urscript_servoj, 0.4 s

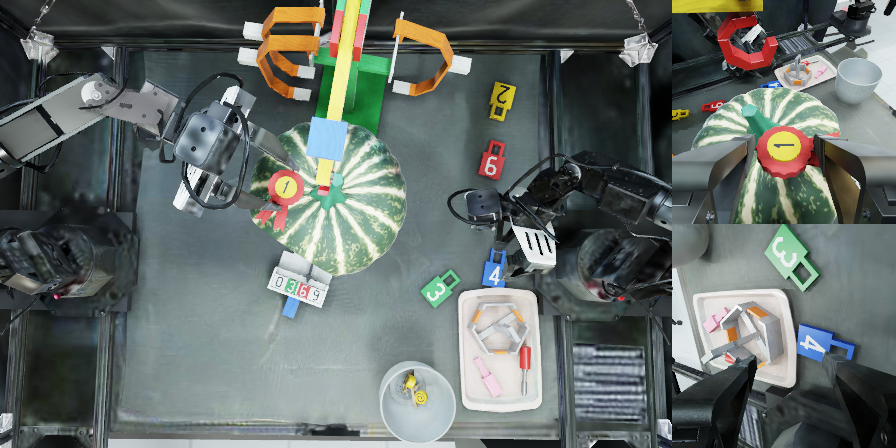R joints -41 -20 56 36 71 -51, 5 -284 101, -55 21 -81, 82 -7 -57, 53. L joints 36 -13 20 -57 59 81, 97 67 302, -34 -78 -52, -91 42 -5, 46. Camera 0 -2 853, 9 0 -100, 1 -100 0
servoj([-0.7166, -0.3483, 0.9818, 0.6276, 1.2412, -0.8921]) # right
rq_move(41) # right
servoj([0.6251, -0.2287, 0.3486, -0.9901, 1.0275, 1.4179]) # left
rq_move(66) # left

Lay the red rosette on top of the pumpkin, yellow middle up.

servoj([-0.8003, -0.3943, 0.9225, 0.4834, 1.1354, -0.2597]) # right
rq_move(2) # right
servoj([0.5460, -0.0730, 0.2995, -1.0821, 0.8460, 1.4211]) # left
rq_move(111) # left
